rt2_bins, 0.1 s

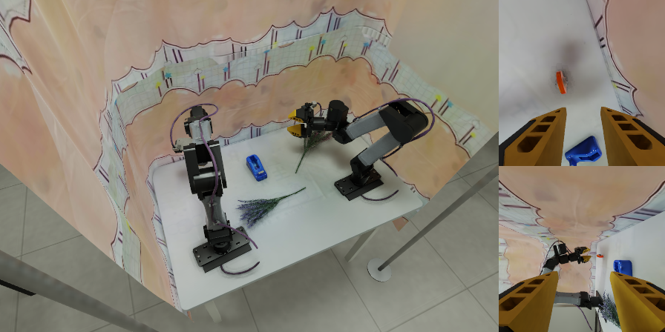R 280 -132 180, 55 83 -5, 4 -8 -100, 65. L 338 247 110, 28 7 -96, 86 -46 22, 41. Camera -385 393 983, 54 -27 -80, -45 -89 0

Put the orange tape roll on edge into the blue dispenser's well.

0 128 128 128 128 128 128 75 129 132 128 125 130 133 146
